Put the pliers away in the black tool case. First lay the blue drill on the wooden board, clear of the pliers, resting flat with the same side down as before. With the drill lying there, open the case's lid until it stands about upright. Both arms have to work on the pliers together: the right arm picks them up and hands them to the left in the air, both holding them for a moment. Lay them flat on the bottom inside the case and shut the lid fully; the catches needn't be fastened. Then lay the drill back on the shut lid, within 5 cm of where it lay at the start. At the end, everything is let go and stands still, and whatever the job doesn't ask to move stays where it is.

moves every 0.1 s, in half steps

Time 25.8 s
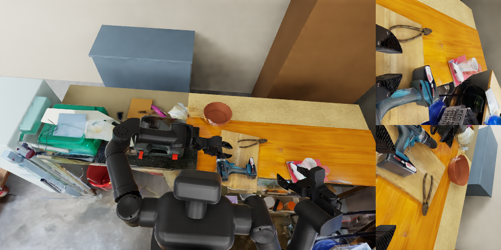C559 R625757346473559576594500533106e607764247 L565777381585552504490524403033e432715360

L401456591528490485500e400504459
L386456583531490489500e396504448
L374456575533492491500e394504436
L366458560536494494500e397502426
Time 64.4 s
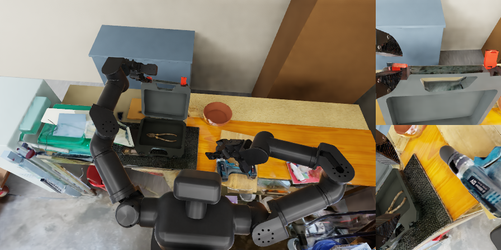C559 R539766378457581540432501427078e632682315 L451732473526583549490553416023e427688355

L500502498500500500486
L499504494500500500486
L499504496500500500490
hold
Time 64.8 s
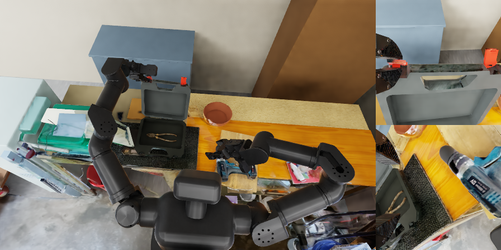C559 R539766378457581540432501427078e632682315 L451733472526583549490553416013e425687354

R506498499 L500498488
R512496498496502499500 L500494476500502498500
R514496498 L499490472500504498506
R516494501498504498500 L499492472
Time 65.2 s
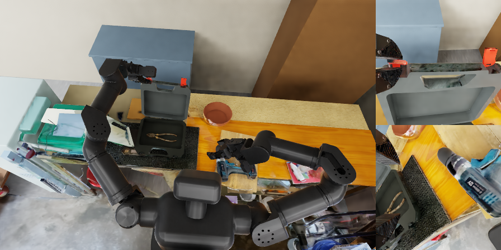C559 R541765377458582539431499427078e632682313 L451731468528582549489554416013e420685351

R516496499496504499500 L499494470
R510498500 L501498480498502498500
R510498500498502500500 L499498480
R516498497496504501500 L500498476500500498500
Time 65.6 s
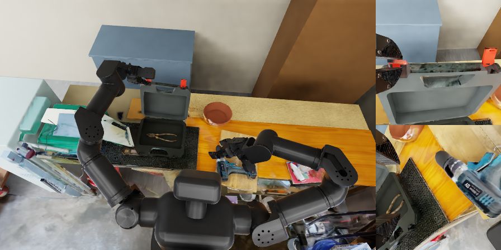C559 R543765377459583538430498429078e633682312 L451730464529582549489554416013e416683347

R518498499496504499500 L499498470
R516496499496504499500 L499498468500502500500
R514496500 L499498470
R516498499496502499500 L499500470502502500500
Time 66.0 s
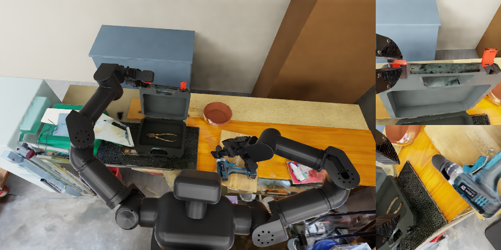C559 R546764377461584537428497430078e633682310 L450728458530581550489555417013e410682342

R516498499496504499500 L499500470
R516496499 L499502468500502498500
R518498499498504498500 L499502468502502498500
R516498499 L499502470
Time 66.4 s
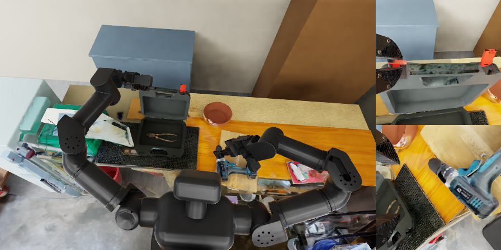C559 R550763377462585536427496432078e634682309 L450727452531580551489557418013e404682337

R516496501496502499500 L499504470
R516498499496504499500 L499504470502500500500
R516498501 L499506468
R516498499496502499500 L499506468502502500500
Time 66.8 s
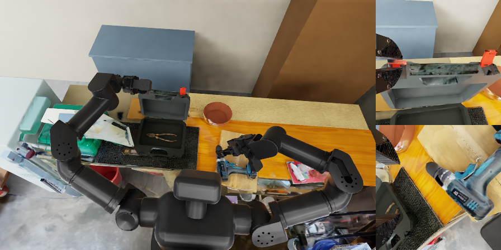C559 R553762377463586535425495434078e635682308 L450726446532578553490559420013e399682331

R516496499 L499506470
R514496502498504498500 L499508468502502500500
R516498499 L499508468
R516500499498504498500 L499510468502502498500
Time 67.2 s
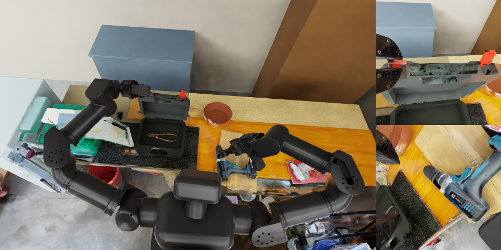C559 R556762377465587534424495435078e635682307 L450726440533577555489561421013e395684326

R516500499 L499510468
R516498501496502501500 L499510470502502500500
R516498501496504501500 L497512470
R517498503 L499512468502500500500
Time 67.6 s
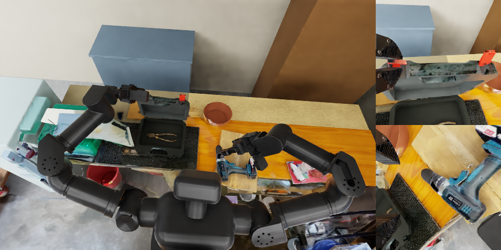C559 R558761377465588533423493437078e636682306 L449727435534575556489563423013e391687322

R516498499498502498500 L499514468502500500500
R516498499 L499514468502502500500
R514498500498504498500 L497514470502502498500
R514500502 L497516470502502498514
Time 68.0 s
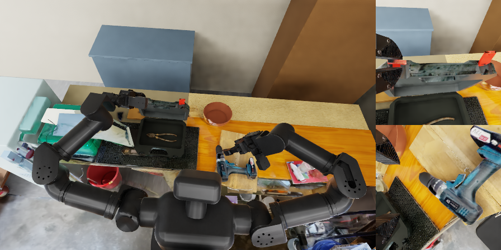C559 R562760377467589533422493438078e636683305 L449728429535573558489565425014e387693316

R516500501498502498500 L497516470504502499500
R516498499496502499500 L499514470
R516498501 L501508471504500499493
R514498502498504500500 L499508472506502499490
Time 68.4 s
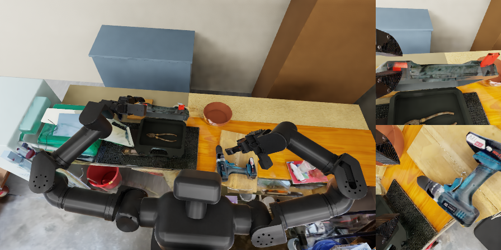C559 R565760377468589531421493439078e636683304 L448731423536571560489567427021e384699310

R514500502 L499510472506502499492
R516500499 L500512474506502497500
R516500499498502498500 L502510473
R516498501 L499512472504502499500
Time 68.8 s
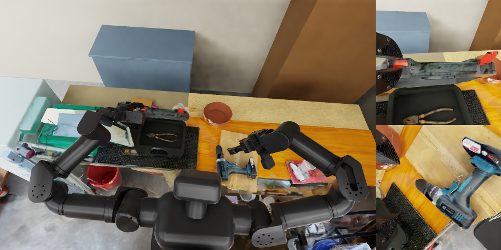C559 R568760377469590531420492441078e637684303 L447733417537569562489570429016e382707304

R514498502498504498500 L500510474506502499500
R514500502 L500512474506502499500
R516500501 L500512474508502499500
R516500501498502498500 L500514474506502499500
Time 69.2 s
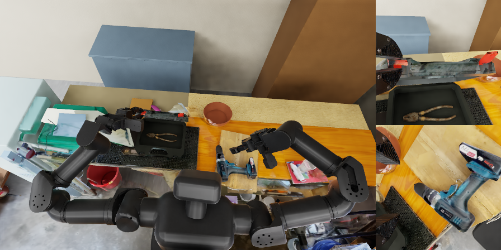C559 R571759378470590531419493442078e637684302 L447735413538566565489573433016e381715299

R514500502 L500514474506502499500
R514500500 L500514476506502499500
R514500500498502500500 L500516476506502499500
R514500502498504500500 L500516476506502499500
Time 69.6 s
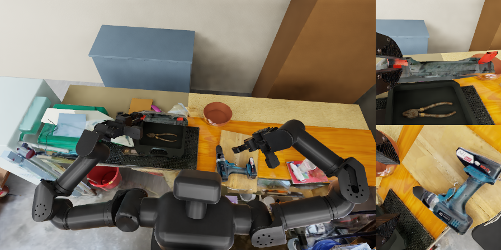C559 R574759378471591530418492443078e638684302 L446739407539562568488576436016e382724292

R516500501 L500516474506500499500
R516500501 L500516476508500499500
R514500502500502498500 L500516476508502499500
R514500502 L498518476506502499500
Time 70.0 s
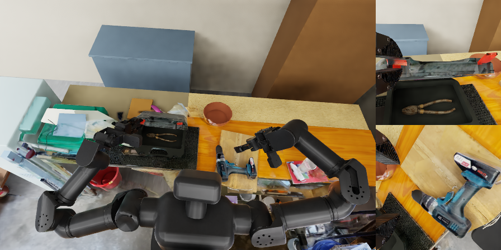C559 R577759379472591530417493445078e638685301 L446742402540559571489579440016e384731284

R514500502498504500500 L498518478506502499500
R514500502 L498518478508502499500
R514500502 L496520478508502499500
R516500501500502498500 L496520478506502499500
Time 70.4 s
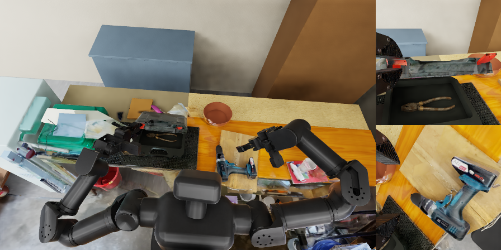C559 R580758379472591530416492446078e638686300 L446746398541554573488583445016e387737275

R514500502 L496520478506500501500
R514500502 L497520480508500501500
R514502502500502500500 L497522480508502499500
R515500504 L497524480506502499500
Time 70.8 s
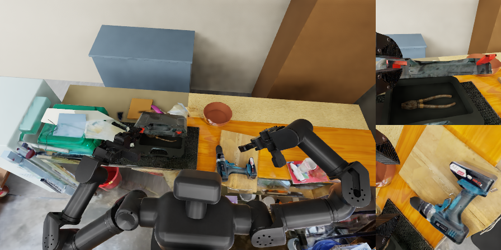C559 R583758379473591531416493447078e639686300 L445749394542550576488586450016e391741267

R514500502500502498500 L497526480506500499500
R514500502 L497526480506500499500
R514500502 L497526480506502499500
R515500504500502500500 L497526482508502499500
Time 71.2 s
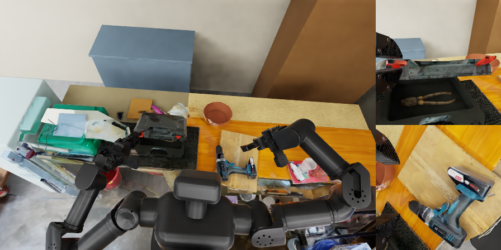C559 R586759380474592531415494448078e639687299 L445754390543545578488589456016e396743259

R515500504 L495528483508500499500
R515500504500502500500 L495528483506500499500
R513500504 L495528483506500499500
R513498504500502500500 L495528485506500499500
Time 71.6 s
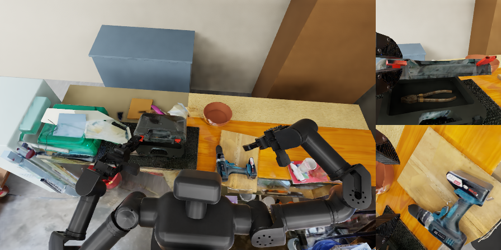C559 R589759381475592531414494449078e640688298 L444758387543540581488591461016e400745253

R512500502 L495530485506502499500
R515500504500502500500 L495530485508502499500
R513500504 L495530485508500499500
R513500504502502500500 L495530485506500499500
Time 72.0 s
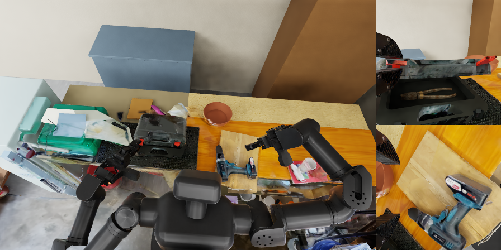C559 R591759381475591532414494450078e640688298 L443763384544534583488594468016e404745248

R512500502 L495530485506500499500
R514500502e499492492 L496530486508502499500
R513500504500502500500e499490494 L496530486508502499500
R515500504 L496530486508500499500
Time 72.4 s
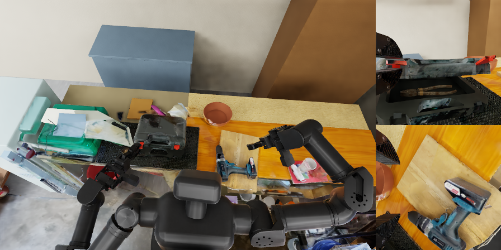C559 R594759382475591533413494451078e640688296 L443769382545528585488596474016e407746245

R515502504502502500500 L496530488508500499500
R515502504 L496532488508500499500
R512502502 L496532488508502499500
R513502504500502498500 L496530490508502497500
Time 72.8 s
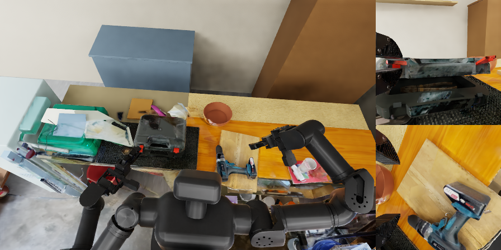C559 R597759383476591534413495452078e641690296 L442775380546522586489597481016e410748243

R513500504 L496528490508500499500
R513502504502502500500 L497528492510500498500
R515504504 L497528492510502498500
R512502502 L497530492508502499500
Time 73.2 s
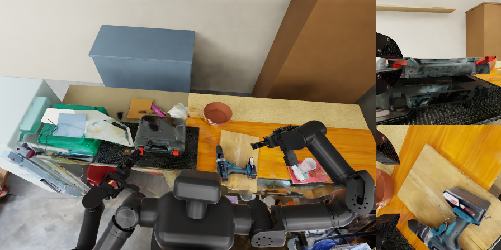C559 R600759384477591535412496452078e641691295 L441780378547516587489599488016e412750243

R512500502 L497530494510500498500
R511500502502500500500 L499522496508500499500
R509500505 L499522496506500499500
R511502504502502500500 L497522496510502498500
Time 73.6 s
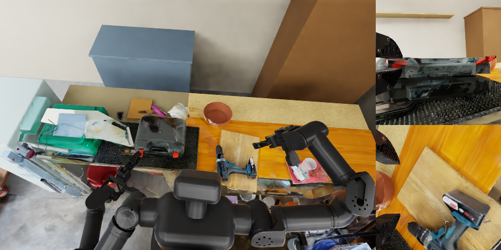C559 R602759384477591536412496453078e642692294 L441785377547510588489599495016e414752243

R513502504 L497524496508502499500
R515502504 L499520496504500499500
R513502504502500500500 L500514498504500499500
R513502504 L500512498504500497500
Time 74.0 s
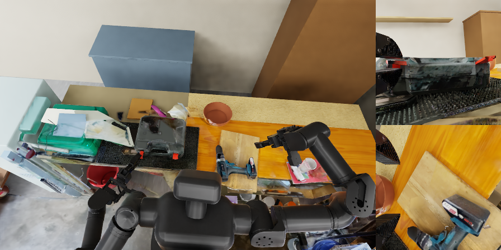C559 R605760385478590537412497453078e642693293 L441788376548506588490599499016e415754244

R511502504502502502500 L497506496502500498517
R513502504 L497502492502500500517
R513502506504502499500 L491502483500500500514
R513502506 L486504476498500500506
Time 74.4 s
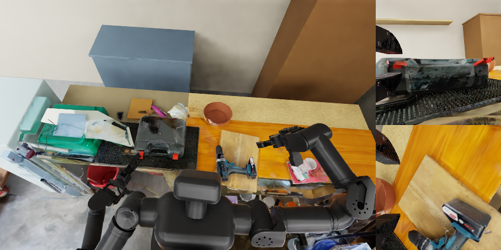C559 R607760386478590539411498454078e643695292 L440788375548505588490600500031e415754244

R513502504 L484502474
R511502504502500502500 L484502474
R513502506 L486500476
R513504506502500502500 L486500476
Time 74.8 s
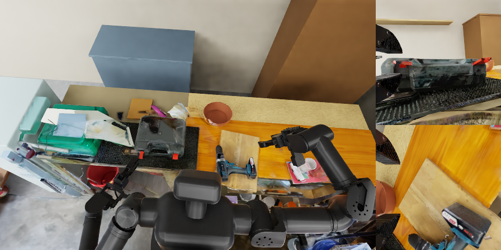C559 R611761387478589540411498454078e643697291 L437788370548505588491600500033e414750241

R513504506504502499500 L491494481493502505509
R511504504 L495492485486506512509
R511504504502500502500 L500484490479510518518
R511504506 L501482494473510523514
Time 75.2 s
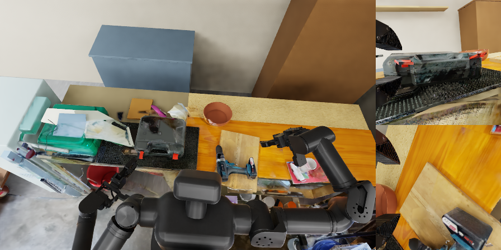C559 R613761389478588542411499455078e643699290 L436787368550521584481597487046e410743239

R511504506504500501500 L505478495473512523520
R511504506 L507478495475512522514
R504504501 L506486497486508514509
R505502503 L504486497486506512514
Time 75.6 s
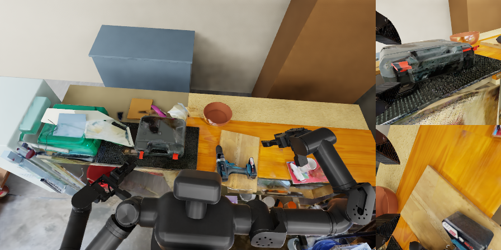C559 R615762390477587544411500455078e644701289 L437783367551540576468591474064e404734241

R507504503502502500500 L502488498480506515511
R509504505 L504482499484508515508
R502496502 L504484499481510517514
R500488500 L504482497475510520512
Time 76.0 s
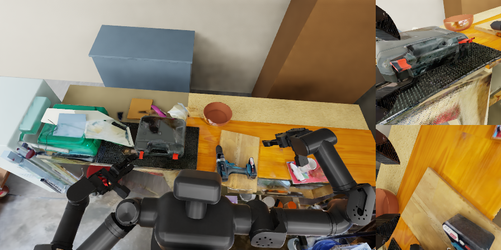C559 R616761390478587545410500456078e644701289 L438781367549557566456582462078e397727245

R500482500 L506476499475512522519
R500480502 L508476499473512523514
R500480502 L506476499473512523519
R498482500 L506476499475512522514
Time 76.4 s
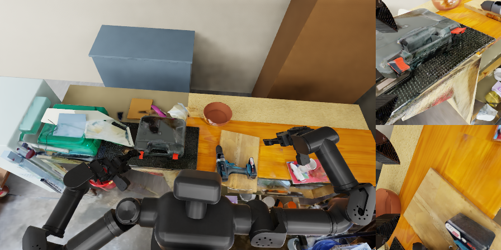C559 R616758390478587545410500456078e644700289 L439777366543576549441565451098e390720255

R498488500 L504486501486508514509
R500494500 L505494503497504505500
hold
hold
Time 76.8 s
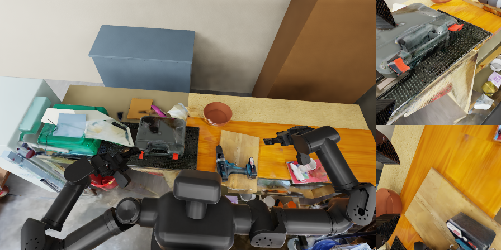C559 R616757390478587545410500456078e644699290 L439775366541579545438560450105e387718260

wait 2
L502498502e498500502
L513494508499502494500e496498511
L533486519500504488500e488496526
L547482527499504482500e485492543
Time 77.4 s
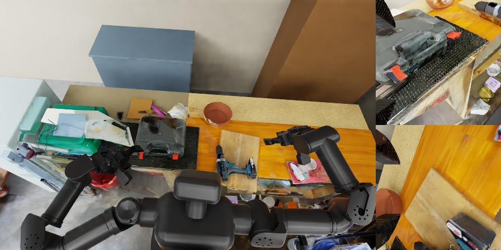C559 R616757390478587545410500456078e644699290 L444773369547577544441564451105e385717264

L562478531496506478500e481490556
L575474537492506475500e479490572
L588470541491508471500e480488586
L598468543489508469500e485486598
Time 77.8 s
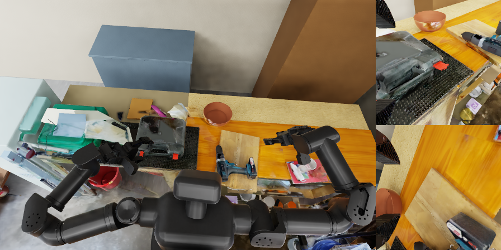C559 R616757390478587545410500456078e644699290 L461766377563567538452573450105e382715280

L604468542485506468500e491486607
L614470542480506467500e498486616
L620474541477504469500e510486624
L628478540473502472500e521488628
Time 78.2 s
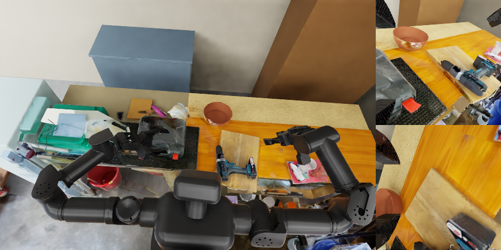C559 R616757390478587545410500456078e644699290 L485759386579555527469574440105e382712304

L635484535471502472500e535490630
L636494529470502477500e547488630
L639506520467500483500e561488626
L641516510466498487500e574490622
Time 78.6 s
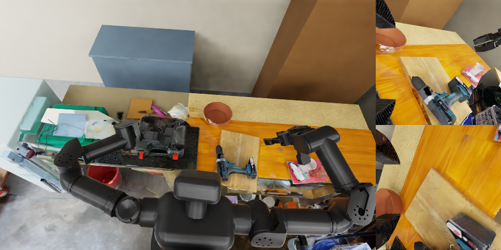C559 R616757390478587545410500456078e644699290 L515758392588545516482562423105e393710330

L643526497464498492500e585494614
L641538485463500498500e596496604
L638548474466500501500e604500593
L629554461466498505500e606500580
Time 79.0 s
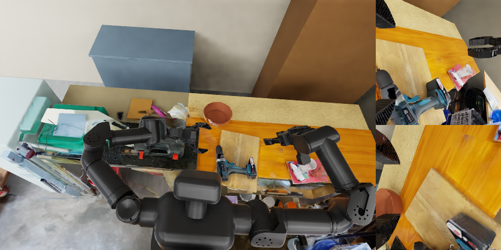C559 R616757390478587545410500456078e644699290 L544765388589546505485540410105e413709351

L619562446467498509500e608502566
L609562438472500513500e608502553
L596564432476500514500e606504542
L584560428478500516500e598504533
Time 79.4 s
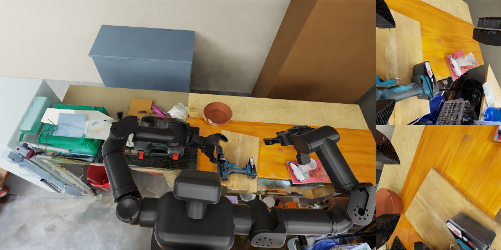C559 R616757390478587545410500456078e644699290 L566777375584554496483519403105e434710362

L569558426481502517500e591504522
L558550430484502515500e581504515
L545544438488500514500e568504509
L532536448492500511500e556504505
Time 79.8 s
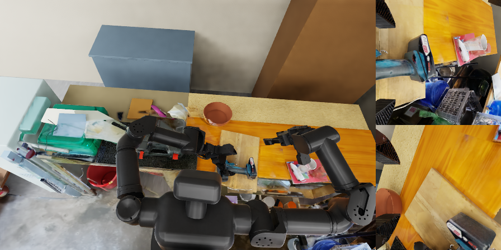C559 R616757390478587545410500456078e644699290 L577787361578561489482506402105e450710365

L522524462495502507500e539502502
L511516480497502505500e522502500
L503510495e510502500
L500504500
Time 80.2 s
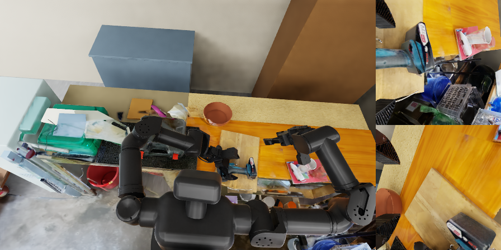C559 R616757390478587545410500456078e644699290 L580789358577563487480504402105e455711365

hold
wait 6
L502512500
L504524499
L504532499
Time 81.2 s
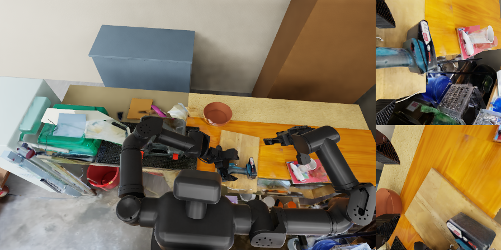C559 R616757390478587545410500456078e644699290 L580792357576563487480504402105e455713365

L504532501
L504524501e500534498
L504524499e497538496
L506522501
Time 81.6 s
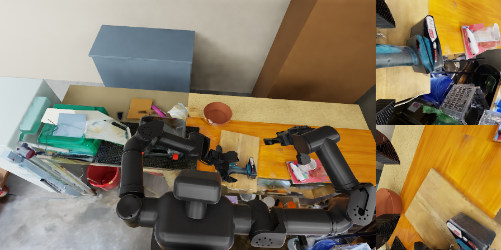C559 R616757390478587545410500456078e644699290 L581798357576563487480504402105e456718364

L504526501
L506528499
L504526499
L500514502500498502460e497524496
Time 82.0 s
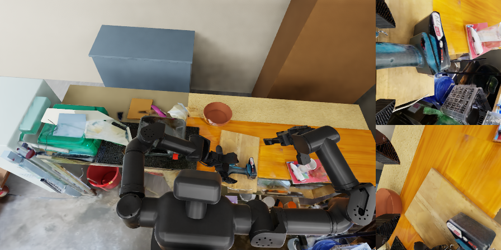C559 R616757390478587545410500456078e644699290 L581803357576564487481504402103e458722364

L500504502500498500460e493518497
L502494502500500498460
L500496502500500500460
L500498502500500500460
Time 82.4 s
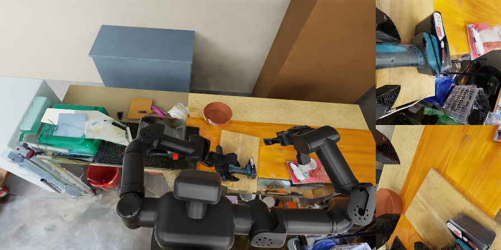C559 R616757390478587545410500456078e644699290 L582803357576564487481503402070e457724364

L500498502500500500460
L500498500500500500460
L500486500
L500474500
